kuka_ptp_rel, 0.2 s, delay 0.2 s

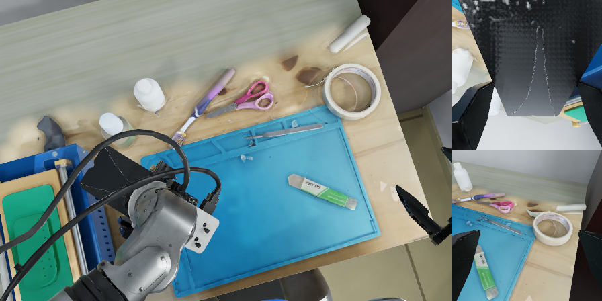R joints 18 -40 -91 -40 58 71 60, 165 -277 172, 89 36 -28, 37 -93 -1, 82. L joints -161 55 -122 -27 -30 23 -73, 249 105 151, 31 26 -92, -68 74 -2, 71. Camera 165 8 760, 18 -5 -98, -29 -96 0

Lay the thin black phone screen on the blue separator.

R: PTP_REL {A1 1.46, A2 -0.36, A3 1.03, A4 0.61, A5 1.34, A6 -1.70, A7 -1.74}
R: GRIP(80.7)
L: PTP_REL {A1 1.40, A2 9.57, A3 1.30, A4 2.02, A5 6.18, A6 -12.47, A7 -3.82}
L: GRIP(30.5)
